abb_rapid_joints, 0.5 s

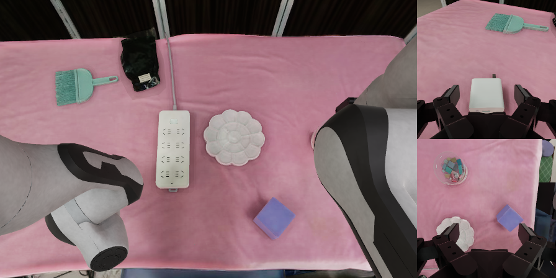R joints 0 -40 1 -153 0 114 45, 337 -249 304, 1 -1 -100, -100 -1 -1, 85. L joints -6 8 2 -168 141 128 138, 369 318 42, 68 45 -58, 55 -84 0, 78. Camera 145 -10 846, 37 1 -93, 3 -100 0
T_ROB_R: MoveAbsJ [0.0,-39.8,0.5,-152.9,0.0,113.7,44.8], vmax, fine, tool0;
T_ROB_R: g_MoveTo 84.9;
T_ROB_L: MoveAbsJ [-5.6,7.9,2.0,-167.8,141.2,128.5,138.1], vmax, fine, tool0;
T_ROB_L: g_MoveTo 77.8;

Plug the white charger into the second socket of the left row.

T_ROB_L: MoveAbsJ [-5.3,14.1,2.1,-165.0,143.1,126.2,135.5], vmax, fine, tool0;
T_ROB_L: g_MoveTo 35.2;
